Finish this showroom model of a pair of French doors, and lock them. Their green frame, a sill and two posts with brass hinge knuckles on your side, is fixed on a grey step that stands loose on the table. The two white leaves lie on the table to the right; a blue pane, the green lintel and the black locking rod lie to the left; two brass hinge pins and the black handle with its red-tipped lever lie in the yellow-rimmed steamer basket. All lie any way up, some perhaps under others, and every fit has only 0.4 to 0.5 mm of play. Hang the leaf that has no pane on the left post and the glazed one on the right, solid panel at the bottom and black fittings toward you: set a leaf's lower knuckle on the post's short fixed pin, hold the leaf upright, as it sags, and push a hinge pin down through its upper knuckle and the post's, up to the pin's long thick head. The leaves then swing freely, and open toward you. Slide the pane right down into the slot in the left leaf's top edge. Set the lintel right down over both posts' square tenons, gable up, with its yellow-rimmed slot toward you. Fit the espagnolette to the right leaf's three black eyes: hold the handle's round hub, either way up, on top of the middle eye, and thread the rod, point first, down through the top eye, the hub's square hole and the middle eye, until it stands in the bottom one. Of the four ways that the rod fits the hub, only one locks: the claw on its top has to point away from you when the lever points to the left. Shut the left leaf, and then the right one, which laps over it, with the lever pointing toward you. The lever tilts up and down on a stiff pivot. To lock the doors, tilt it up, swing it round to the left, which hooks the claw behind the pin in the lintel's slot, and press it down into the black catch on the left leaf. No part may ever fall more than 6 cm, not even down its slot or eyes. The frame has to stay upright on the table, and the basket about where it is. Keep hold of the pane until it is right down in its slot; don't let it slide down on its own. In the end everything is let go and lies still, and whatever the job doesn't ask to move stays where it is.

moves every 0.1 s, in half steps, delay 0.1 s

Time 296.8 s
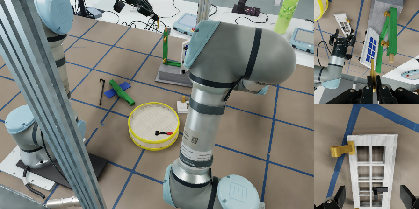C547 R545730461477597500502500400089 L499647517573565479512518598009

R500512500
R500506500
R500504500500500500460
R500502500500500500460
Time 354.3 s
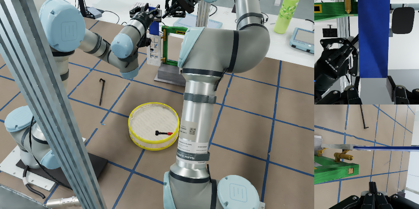C547 R505653534431571514431429514000 L495632519534499594406501534047

L502508501
L502508501
L502508501
L502508501
L502508501
L502508501
L502508501
L502508501
L502508501
L500500500
L500492500
L500492500
L500492500
L500492500
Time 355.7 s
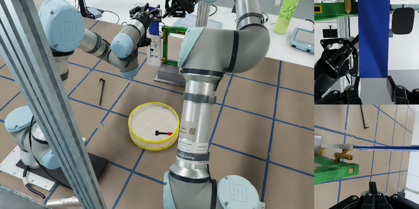C547 R505653534431571514431429514000 L495632519534499594406501534047

L498492499
L500494500
hold
hold
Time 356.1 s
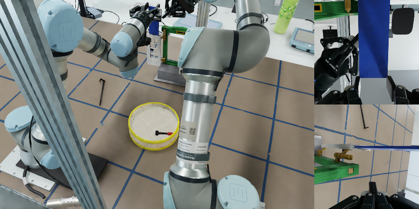C547 R505653534431571514431429514000 L495632519534500594406501534047

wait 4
L500504503497504500490
L502504507497508500490
L502504507497508500490
L500502503497506500490
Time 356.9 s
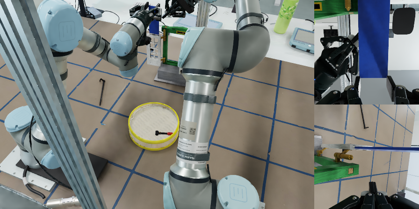C547 R505653534431571514431429514000 L495631520535500594406501535047

hold
hold
hold
hold
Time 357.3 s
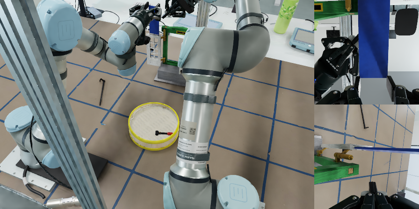C547 R505653534431571514431429514000 L495632520537501593407501537047

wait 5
L500502500
L501504498
L501506498
L501508498
L500510500
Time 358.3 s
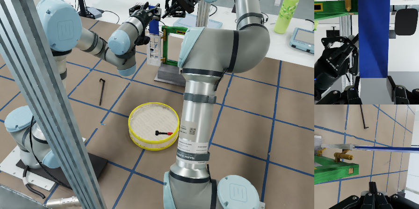C547 R505653534431571514431429514000 L495632520537500593407501537047

L502510501
L502510501
L502510501
L502510501
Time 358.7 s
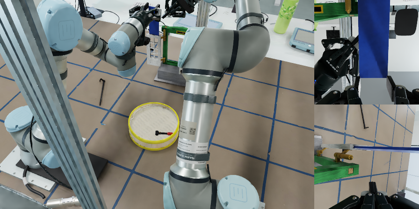C547 R505653534431571514431429514000 L495632520537500593407501537047

L500508500
L500508500
L502508501
L502508501
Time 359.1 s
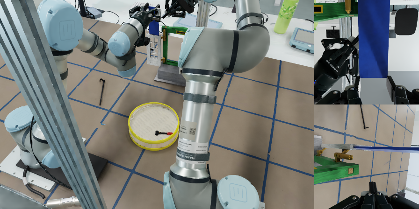C547 R505653534431571514431429514000 L495632520537500593407502537047

L502508501
L502508501
L502508501
L502508501
L502508501
L502508501
L502508501
L502508501
L502508501
L501504498
L500502497
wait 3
L498504499
L500504500
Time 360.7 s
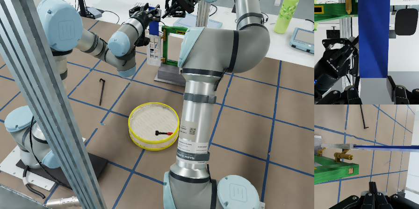C547 R505653534431571514431429514000 L495632519537500593407501537047

L502504501
L502506501
L500508503
L500508503
L500508503
L502508501
L502508501
L502508501
L502508501
L500508503
L500508503
L500508503
L500508503
L503508503
L503508503
L502508504
L502508504
L502500501
L500492500
L500492500
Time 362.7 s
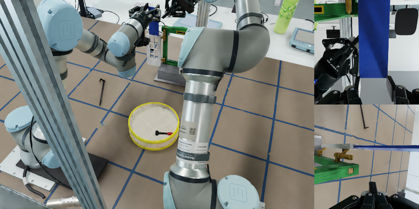C547 R505653534431571514431429514000 L495633519537500593407502537047

L500492500
L500492500
L500492500
L500494500
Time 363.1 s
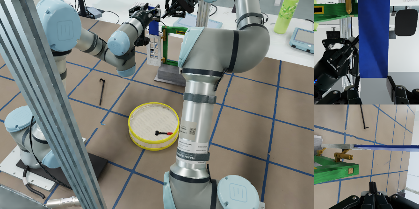C547 R505653534431571514431429514000 L495632519537501593407501537047

hold
hold
hold
hold
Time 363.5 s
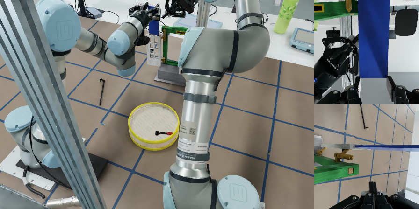C547 R505653534431571514431429514000 L495631519537501593407501537047

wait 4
L502504501499502502490
L503504503497504500490
L505504504497506500490
L503504505497506500490
L500504503
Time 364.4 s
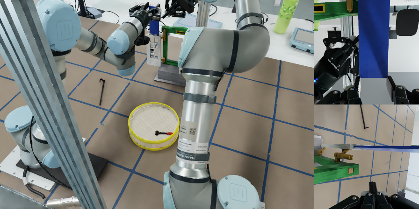C547 R505653534431571514431429514000 L495632520539501592408501539047

L499504502
L499504502
L497504500
L497506500
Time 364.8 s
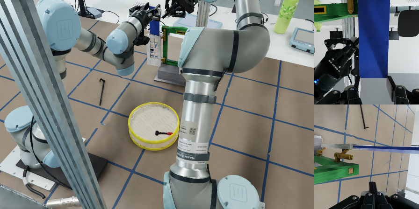C547 R505653534431571514431429514000 L496632520540502592408502540047

L497508500
L499508502
L500508500
L500508500
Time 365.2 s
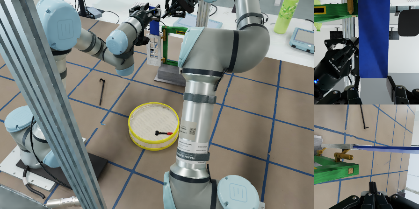C547 R505653534431571514431429514000 L496632520540501592408502540047

L500508500
L500508500
L500508500
L500508500
L500508500
L500508500
L500508500
L500508500
L500508500
L500508500
L500508500
L500508500
L497506500
L494502500
L494502500
L496502499
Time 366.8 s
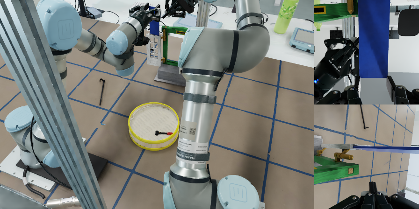C547 R505653534431571514431429514000 L495633520540501591409502540047

L494502500
L496504502
L496504502
L497504500
L499506502
L499508502
L499508502
L499508502
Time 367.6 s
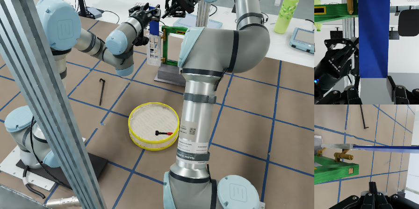C547 R505653534431571514431429514000 L495633520540501591409502540047

L499508502
L499508502
L499508502
L499508502
L499508502
L499508502
L499508502
L499508502
L499508502
L499508502
L499508502
L499508502
L500500500
L500492500
L500492500
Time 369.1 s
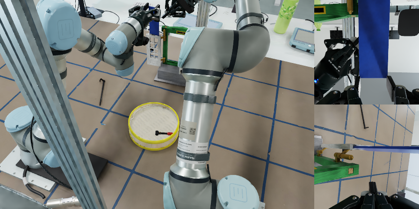C547 R505653534431571514431429514000 L495633520540501591409502540047

L500492500
L498494499
L498494499
L498494499
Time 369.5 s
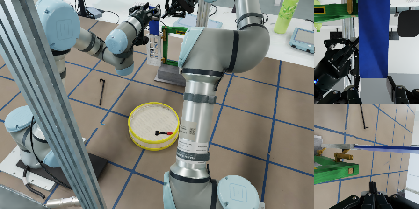C547 R505653534431571514431429514000 L495632520540502592408502540047

hold
hold
hold
hold
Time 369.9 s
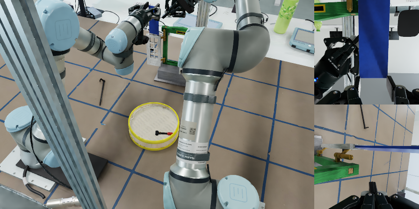C547 R505653534431571514431429514000 L495631520540502592408502540047

hold
L502502501500502500490
L502504504500504500490
L502504507499506502490
L500506506499506502490
L499508504
L499508502
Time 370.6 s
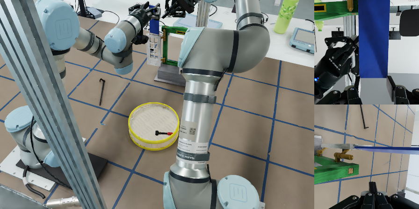C547 R505653534431571514431429514000 L495631520542502591409502542047

L499508502
L499508502
L499508502
L499510502
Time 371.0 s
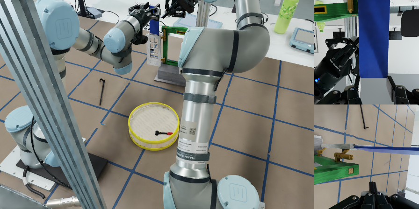C547 R505653534431571514431429514000 L495632520543502590410502543047

L499512502
L499512502
L499510502
L499508502
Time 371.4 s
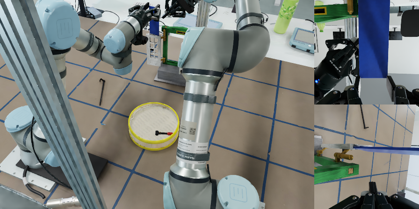C547 R505653534431571514431429514000 L495633520543502590410502543047

L499508502
L499508502
L499508502
L499508502
L499508502
L499508502
L499508502
L499508502
L499508502
L499508502
L499508502
L497506500
L496502499
L497502497
L497502497
hold
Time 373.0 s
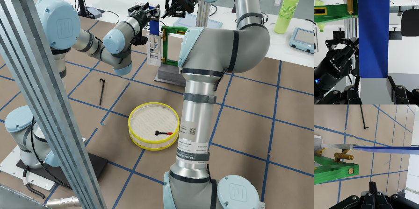C547 R505653534431571514431429514000 L495633520543502590410502543047

L499502502
L499504502
L500504500
L500506500
L500508500
L500508500
L500508500
L500508500
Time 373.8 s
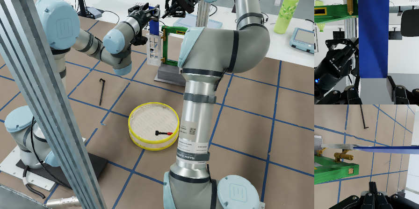C547 R505653534431571514431429514000 L495633520543502590410502543047

L502508501
L502508501
L502508501
L502508501
L502508501
L502508501
L502508501
L502508501
L502508501
L502508501
L500500500
L500492500
L500492500
L500492500
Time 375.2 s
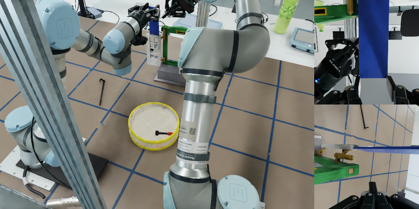C547 R505653534431571514431429514000 L495633520543502590410502543047

L500492500
L500492500
L500492500
L500492500
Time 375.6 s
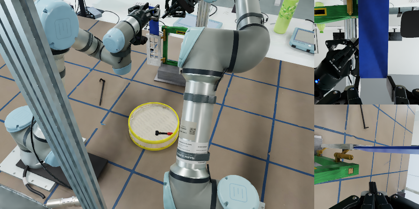C547 R505653534431571514431429514000 L495632520543503590410501543047

L500494500
hold
hold
hold
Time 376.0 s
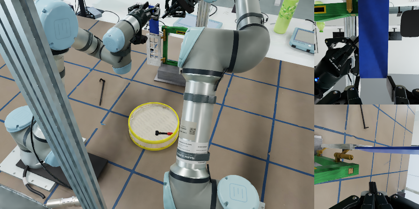C547 R505653534431571514431429514000 L495632520543502590410501543047

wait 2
L500502500497502500490
L502504501495504503490
L502506501495504503490
L500508503
L500510503
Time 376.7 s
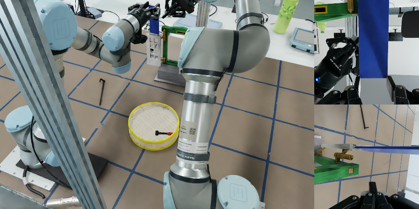C547 R505653534431571514431429514000 L495631520544504590410501544047

L499510502
L499510502
L499510502
L499512502
L499512502
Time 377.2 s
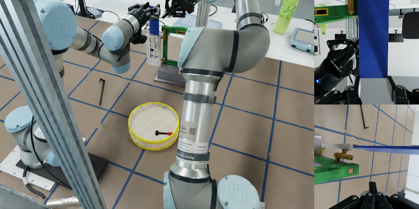C547 R505653534431571514431429514000 L495632520545505589410501545047

L499510502
L499508502
L499508502
L499508502
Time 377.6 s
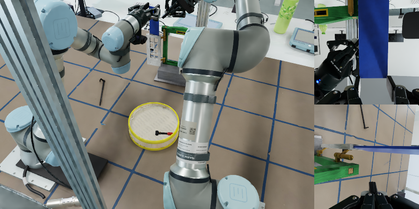C547 R505653534431571514431429514000 L495633520545504589410501545047

L499508502
L499508502
L499508502
L499508502
L499508502
L499508502
L499508502
L499508502
L500508503
L498504499
L497502495
L498502496
L498502496
hold
L498502499
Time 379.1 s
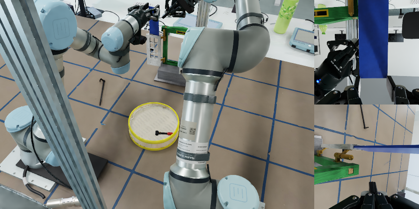C547 R505653534431571514431429514000 L495633519545505589410501545047

L498504499
L500504500
L500506500
L500508500
L500508500
L499508502
L502508501
L502508501
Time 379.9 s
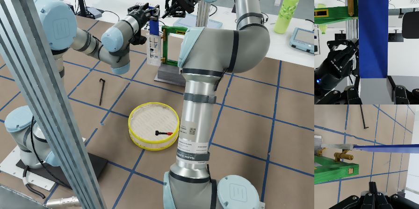C547 R505653534431571514431429514000 L495633519544504589410501544047

L502508501
L502508501
L502508501
L502508501
L502508501
L502508501
L502508501
L502508501
L502508501
L500500500
L500492500
L500492500
L500492500
L500494500
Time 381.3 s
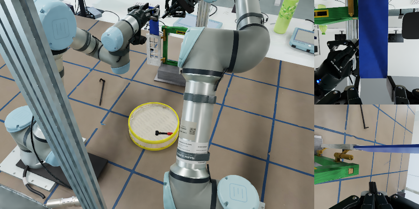C547 R505653534431571514431429514000 L495633519544505589410501544047

L500494500
L500494500
L500494500
L500494500
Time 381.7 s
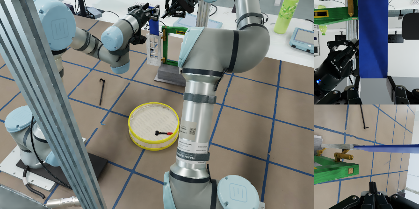C547 R505653534431571514431429514000 L495632519544505589410501544047

hold
hold
hold
hold
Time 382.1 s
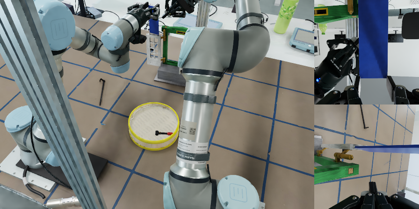C547 R505653534431571514431429514000 L495632519544505590410501544047

hold
L500502500498494499490
L500502500497486500490
L502502501496480502490
L502504501495474503490
L502504501495474503490
L502504501495476503490
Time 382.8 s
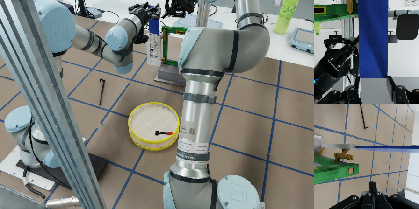C547 R505653534431571514431429514000 L495631519538506592407501538047

L502504501496482502490
L502504501497488500490
L502504501497494500490
L500504500
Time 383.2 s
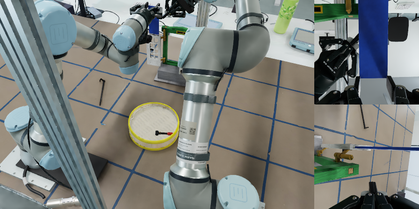C547 R505653534431571514431429514000 L495631520530508595405501530047

L500504500
hold
hold
hold
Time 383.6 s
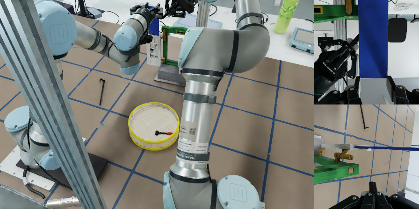C547 R505653534431571514431429514000 L495632520529509595404502529047

hold
L502500501
L502502501500504500490
hold
L499504502
L499506502
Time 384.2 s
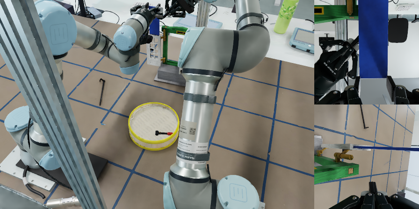C547 R505653534431571514431429514000 L495632520530509595405502530047

L497506500
L498506499
L500508500
L500508500
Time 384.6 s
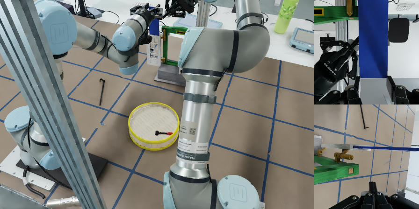C547 R505653534431571514431429514000 L495633520531509595405502531047

L500510500
L500508500
L500508500
L500508500
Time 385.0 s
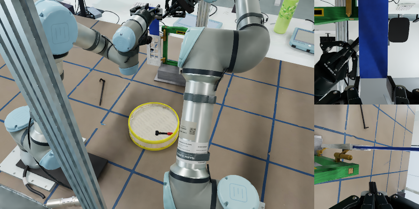C547 R505653534431571514431429514000 L495633520531508595405502531047

L500508500
L500508500
L502506501
L502506501
L502506501
L502506501
hold
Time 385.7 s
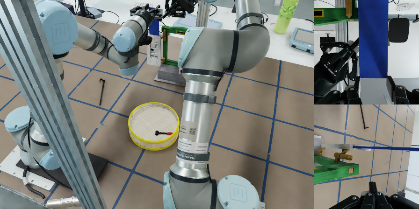C547 R505653534431571514431429514000 L495633520531509595405502531047

hold
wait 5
L500512500
L500524500
L500540500
